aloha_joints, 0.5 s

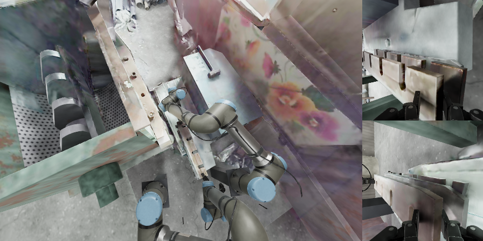R joints -53 -170 -46 -107 110 -81, 503 44 -215, -80 -15 -58, 55 21 -81, 34. L joints -184 -150 -124 -19 134 -30, 27 -84 -218, 71 20 -68, -65 -19 -74, 35. Camera 219 144 895, 26 -9 -96, -12 -99 6
[-3.204, -2.618, -2.166, -0.324, 2.333, -0.527, 0.40, -0.928, -2.968, -0.802, -1.859, 1.915, -1.405, 0.39]

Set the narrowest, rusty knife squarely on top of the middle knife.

[-3.205, -2.635, -2.159, -0.320, 2.332, -0.528, 0.03, -0.926, -2.986, -0.793, -1.859, 1.917, -1.404, 0.02]
